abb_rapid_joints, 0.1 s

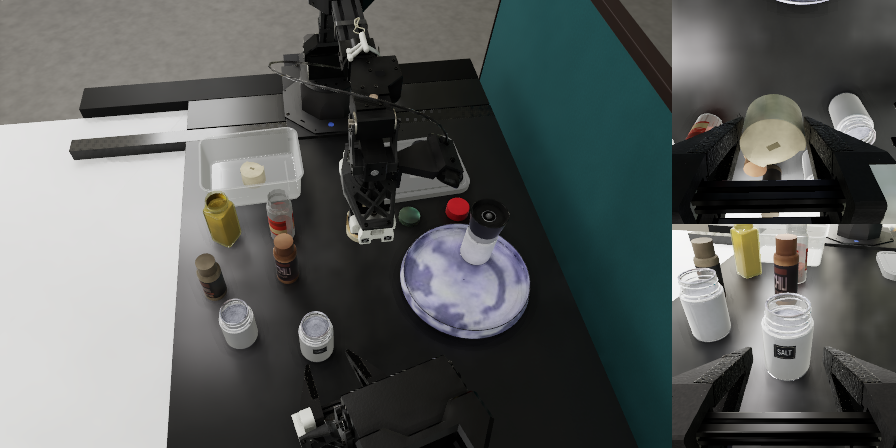R joints 15 15 84 1 -89 -1, -72 -177 73, -24 96 -14, 97 24 1, 58. L joints 1 23 -22 -1 90 -90, 0 -4 173, -1 2 -100, 1 -100 -2, 46. Camera -98 -466 815, 7 59 -81, 99 -12 0
T_ROB_R: MoveAbsJ [14.5,14.5,83.8,1.0,-89.1,-0.8], vmax, fine, tool0;
T_ROB_R: g_MoveTo 58.2;
T_ROB_L: MoveAbsJ [0.7,22.9,-21.7,-0.7,90.1,-90.3], vmax, fine, tool0;
T_ROB_L: g_MoveTo 45.8;

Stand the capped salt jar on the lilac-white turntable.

T_ROB_R: MoveAbsJ [13.6,16.2,81.6,0.0,-89.6,-0.8], vmax, fine, tool0;
T_ROB_R: g_MoveTo 59.0;
T_ROB_L: MoveAbsJ [0.8,23.5,-24.8,-0.8,91.5,-90.1], vmax, fine, tool0;
T_ROB_L: g_MoveTo 0.6;
